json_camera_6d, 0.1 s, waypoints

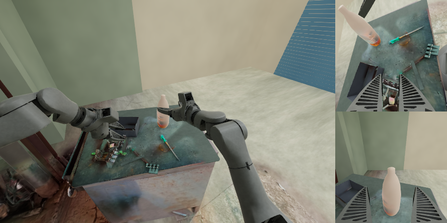R 9 -30 738, -44 -22 87, 88 -28 38, 118. L -220 108 655, 33 39 86, 24 85 -47, 44. Base. Camera 622, 0 -81 -59
{"right": {"position": [0.009, -0.030, 0.738], "rotation": [-0.158, -0.935, -0.316, 0.883, -0.277, 0.378], "gripper": 0.118}, "left": {"position": [-0.220, 0.108, 0.655], "rotation": [0.914, -0.362, -0.183, 0.242, 0.848, -0.471], "gripper": 0.044}, "base": [0.000, 0.000, 0.000]}

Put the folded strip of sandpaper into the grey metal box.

{"right": {"position": [0.013, -0.032, 0.728], "rotation": [-0.154, -0.937, -0.313, 0.884, -0.272, 0.380], "gripper": 0.120}, "left": {"position": [-0.220, 0.108, 0.655], "rotation": [0.914, -0.363, -0.181, 0.244, 0.849, -0.469], "gripper": 0.044}, "base": [0.000, 0.000, 0.001]}
